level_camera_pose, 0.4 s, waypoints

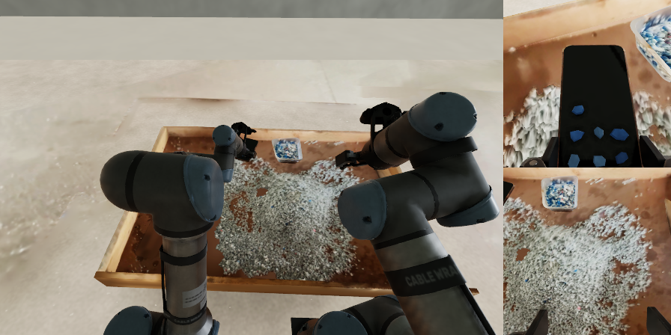R 296 474 437, 3 88 48, 100 -2 -2, 88. L -25 778 787, 21 82 53, 93 -1 -36, 73. Camera 901, 1 74 67, 100 -1 0
R574618359503588548600498498088 L494694447521582553593499464073

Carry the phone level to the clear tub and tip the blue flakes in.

L528702446527582551589499454033
